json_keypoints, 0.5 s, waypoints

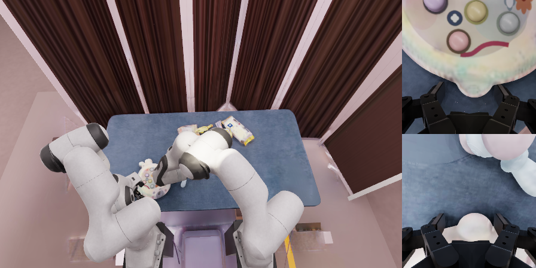R 366 164 15, -5 16 -99, -96 -27 0, 69. L 266 360 19, 12 -12 -99, -75 -67 0, 69. Camera -108 3 1327, 51 -2 -86, -3 -100 1
{"right": {"points": [371.8, 144.4, 132.9, 408.9, 176.0, 14.5, 323.1, 152.2, 14.7]}, "left": {"points": [252.0, 374.4, 137.4, 232.9, 330.1, 18.9, 299.0, 389.2, 19.3]}}

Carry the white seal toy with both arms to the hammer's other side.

{"right": {"points": [371.1, 142.8, 135.7, 408.1, 173.9, 17.1, 322.2, 150.3, 17.6]}, "left": {"points": [250.4, 373.8, 138.8, 231.1, 329.3, 20.4, 297.1, 388.5, 20.6]}}
